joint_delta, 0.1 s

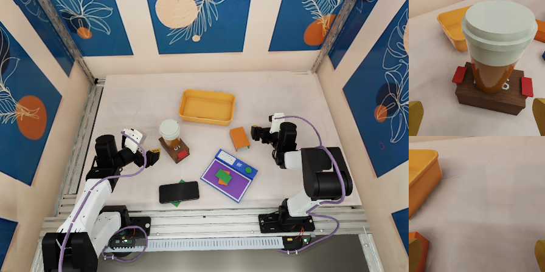R joints 1 89 24 39 -11 4, 385 -273 74, 87 19 -45, 14 -98 -15, 93. L joints -1 50 23 -4 36 18, 273 205 151, 68 -60 -42, -65 -76 3, 93. Camera -172 -12 961, 51 0 -86, -2 -100 -2

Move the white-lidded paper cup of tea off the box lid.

L475520524545512490500
